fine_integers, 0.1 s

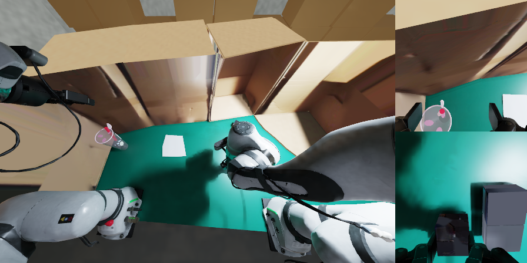R 214 -164 39, -16 -10 -98, 53 -85 0, 43. L 347 460 392, 48 -1 -88, 0 -100 2, 89. Camera 84 3 708, 45 5 -89, 6 -100 -2
21439,-16421,3859,29592,8402,-2796,4337,34657,46033,39214,30316,107,7699,8887

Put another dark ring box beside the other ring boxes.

21359,-17018,4147,29511,8823,-2640,4286,34657,46033,39217,30316,106,7700,8960
